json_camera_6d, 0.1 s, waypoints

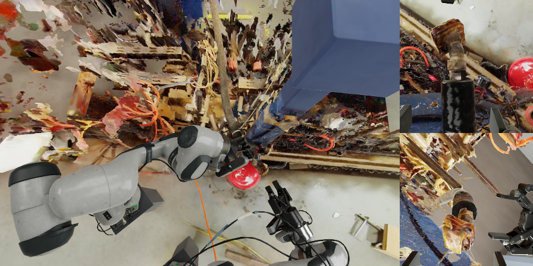R 295 213 903, -45 -86 24, -63 12 -77, 73. L 178 81 896, 61 21 76, -73 51 45, 77. Camera 2101, 0 -28 -96
{"right": {"position": [0.295, 0.213, 0.903], "rotation": [-0.633, 0.499, 0.592, -0.626, 0.119, -0.771], "gripper": 0.073}, "left": {"position": [0.178, 0.081, 0.896], "rotation": [0.292, 0.838, -0.461, -0.734, 0.505, 0.454], "gripper": 0.077}}

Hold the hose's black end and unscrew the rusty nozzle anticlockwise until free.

{"right": {"position": [0.278, 0.186, 0.917], "rotation": [-0.630, 0.496, 0.598, -0.640, 0.105, -0.761], "gripper": 0.072}, "left": {"position": [0.198, 0.086, 0.924], "rotation": [0.290, 0.836, -0.466, -0.737, 0.506, 0.448], "gripper": 0.069}}
